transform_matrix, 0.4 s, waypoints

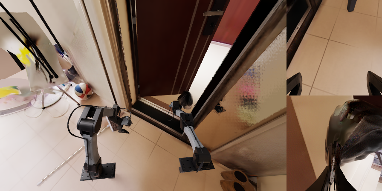R 619 -448 107, 58 -57 -59, 44 -38 81, 9. L 291 127 364, -23 -68 -69, -95 30 2, 85. Camera -91 27 1242, 63 -3 -78, -7 -100 -1
right matrix: 0.684 0.444 0.579 0.619 0.729 -0.383 -0.567 -0.448 -0.030 0.810 -0.586 0.107; gripper: 0.009
left matrix: -0.199 -0.953 -0.228 0.291 -0.665 0.302 -0.683 0.127 0.720 0.015 -0.694 0.364; gripper: 0.085

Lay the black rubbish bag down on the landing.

right matrix: 0.690 0.416 0.592 0.624 0.723 -0.382 -0.575 -0.452 -0.013 0.825 -0.565 0.116; gripper: 0.000
left matrix: -0.200 -0.953 -0.228 0.291 -0.664 0.303 -0.684 0.127 0.721 0.014 -0.693 0.364; gripper: 0.086
